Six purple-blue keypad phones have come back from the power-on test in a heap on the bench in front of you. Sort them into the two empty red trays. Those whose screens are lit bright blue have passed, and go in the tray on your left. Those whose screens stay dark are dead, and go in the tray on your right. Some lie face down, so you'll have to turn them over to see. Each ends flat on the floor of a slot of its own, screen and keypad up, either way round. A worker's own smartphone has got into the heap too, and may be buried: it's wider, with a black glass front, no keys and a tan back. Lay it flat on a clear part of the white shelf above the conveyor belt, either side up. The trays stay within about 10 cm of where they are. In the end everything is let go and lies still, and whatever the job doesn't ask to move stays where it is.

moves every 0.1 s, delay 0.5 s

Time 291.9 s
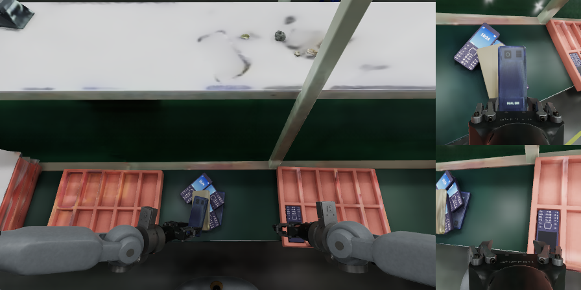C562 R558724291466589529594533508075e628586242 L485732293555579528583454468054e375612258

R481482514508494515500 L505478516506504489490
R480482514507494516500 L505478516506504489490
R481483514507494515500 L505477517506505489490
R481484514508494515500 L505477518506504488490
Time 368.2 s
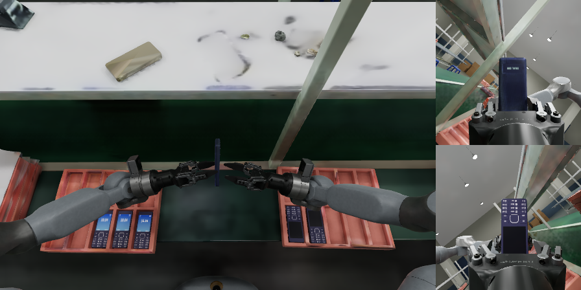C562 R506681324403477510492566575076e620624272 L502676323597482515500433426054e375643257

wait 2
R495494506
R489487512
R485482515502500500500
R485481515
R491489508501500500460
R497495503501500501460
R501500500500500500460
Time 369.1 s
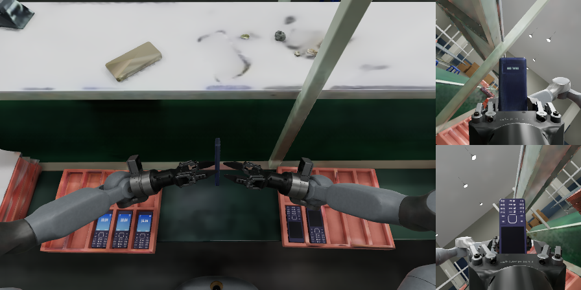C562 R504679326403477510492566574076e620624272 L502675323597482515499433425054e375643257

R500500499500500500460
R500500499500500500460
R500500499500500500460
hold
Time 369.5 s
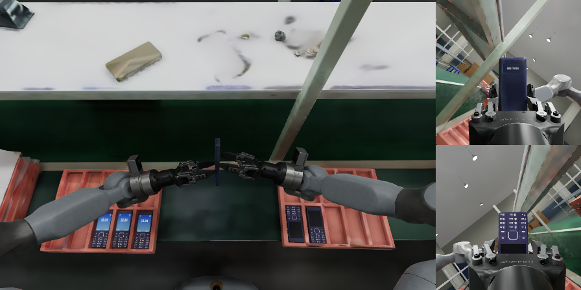C562 R501674330403477510492565575054e618622274 L502675323597482515499433425054e375643257

hold
hold
hold
L500500500500500500523
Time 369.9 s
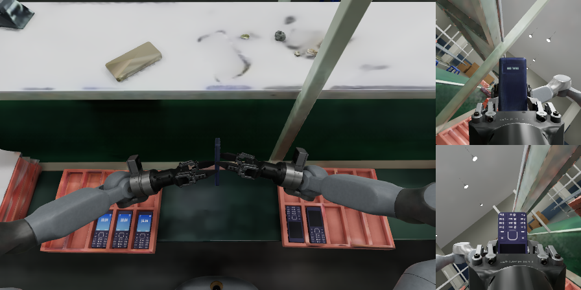C562 R501674330403477510492565576054e618622274 L502675323597482515499433425054e375643257

L500500500500500500523
L500500500500500500520
L500500500500500500507
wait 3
L486489509
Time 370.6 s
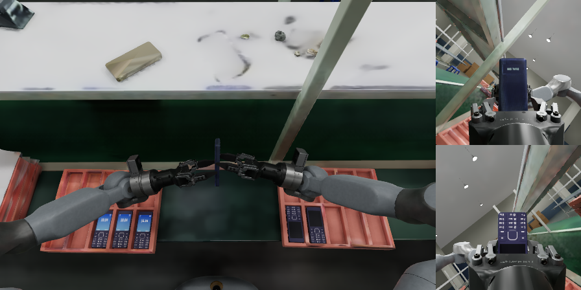C562 R501675330403477510492565575054e618622274 L502675323597482515499433425075e375643257

L472478518
L478484517
L493496506
L501502498
L501502498
L501502498
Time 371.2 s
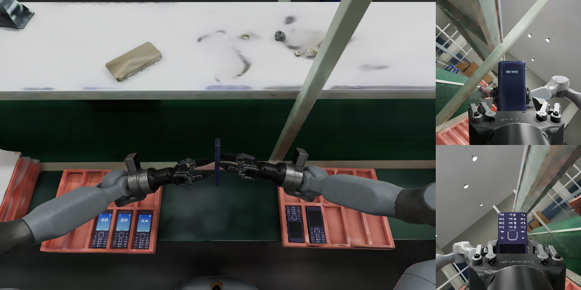C562 R501675330403477510492565575054e618622274 L497671326597482515499433426075e375642257

L501502499
L500502499
L500502499
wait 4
R501503501500500499490e500499500
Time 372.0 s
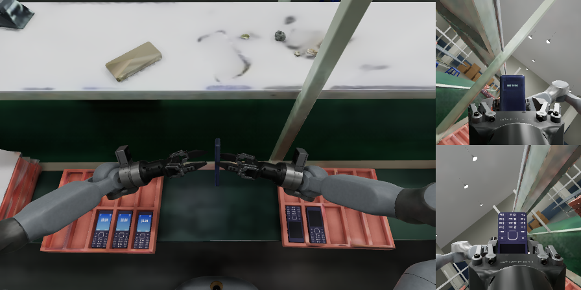C562 R501674330403477510492565575054e618622274 L495669328597482515499433425075e374640256

R503512505497502495490e500495499
R506526508494504489490e501488498
R512539510491506484490e501483497
R521551511489508480490e502479495
R532561510487510476490e502475493
R545568507486512473490e503472491
R560571502485513470490e503470489
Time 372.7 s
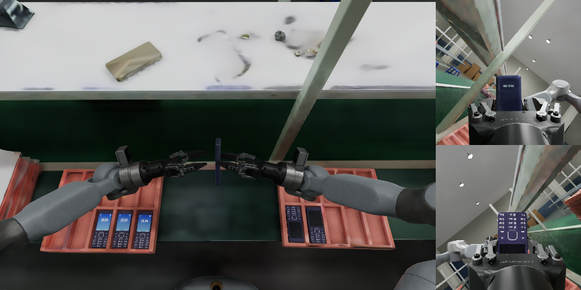C562 R502679332402484514500569573054e618619274 L496670328597482515499433425075e374640256

R576572495485514468490e503469487
R589567488485515467490e503469485
R600561479485515467490e504470483
R606550470486514468490e503472482
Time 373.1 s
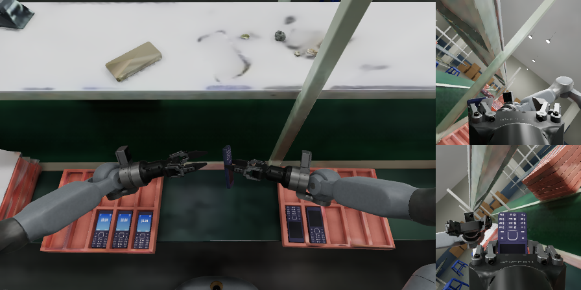C562 R516704336406521528533575557054e618610271 L496670328597482515499433425075e374640256

R608539463487513469490e503474481
R604528457487512471490e503476481
R595518454488511475490e503479482
R582509455489510478490e502483484
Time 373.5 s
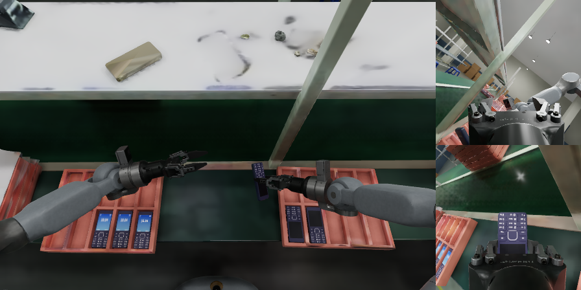C562 R558733328439571535579556525054e620597265 L496670328597482515499433425075e374640256

R566504460491508482490e502486486
R547500469494505488490e501490490
R528500479496503493490e501494494
R512500490498502497490e500498497
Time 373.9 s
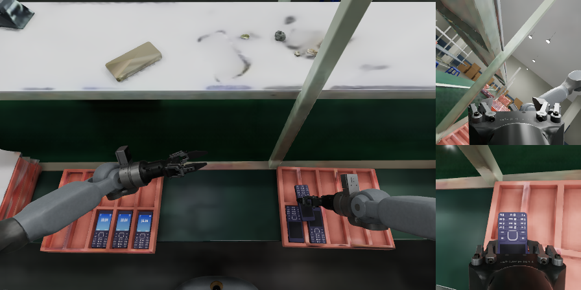C562 R595742312473592527596527504054e620589259 L496670328597482515499433425075e374640256

R502500497
R501500497
R502501497
R502501497
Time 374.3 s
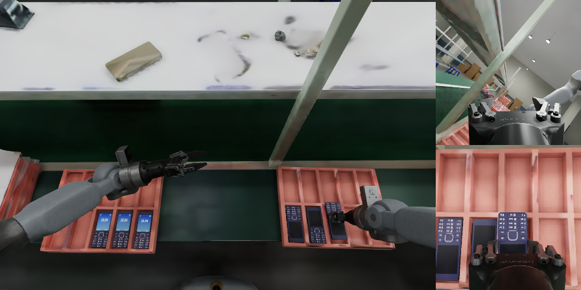C562 R615742299494598519600508494054e621585255 L496670328597482515499433425075e374640256

R502501498
R501501498
hold
hold
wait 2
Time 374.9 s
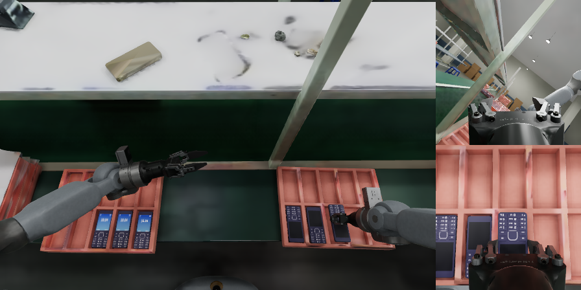C562 R615742298494598519600507494054e621585255 L496670328597482515499433425075e374640256

hold
R500504499
R500509498499499499490
R500511500
R500510503
R500507505
R500504505
R500501505
R500500504
